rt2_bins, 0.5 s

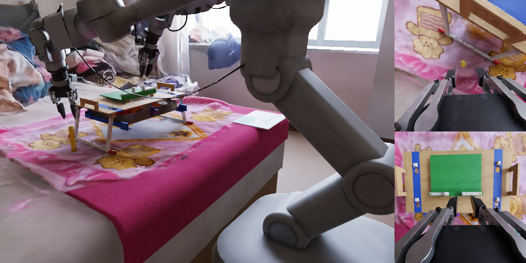R 545 59 254, 35 1 -94, 1 -100 0, 31. L 593 389 140, 10 -14 -98, -84 -54 0, 35. Camera -461 948 466, 59 -73 -33, -78 -63 0

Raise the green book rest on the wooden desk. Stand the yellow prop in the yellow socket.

0 134 129 103 127 127 130 174 130 129 106 129 129 131 164
